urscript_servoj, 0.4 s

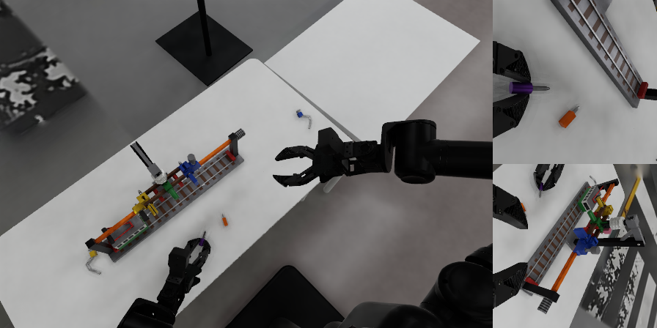R joints 116 -74 -92 -135 -75 14 7, 414 -277 268, 65 50 -57, 61 -80 -1, 45. L joints -51 43 -96 -93 59 13 1, 453 12 25, 38 -66 -65, -87 -50 0, 13. Camera 242 6 1053, 28 -27 -92, -69 -72 0
servoj([2.0252, -1.2980, -1.6109, -2.3486, -1.3081, 0.2427, 0.1261]) # right
rq_move(118) # right
servoj([-0.8932, 0.7466, -1.6684, -1.6309, 1.0334, 0.2255, 0.0234]) # left
rq_move(215) # left

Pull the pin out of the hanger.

rq_move(117) # right
servoj([-0.8848, 0.7282, -1.6743, -1.6061, 1.0286, 0.2243, 0.0248]) # left
rq_move(255) # left
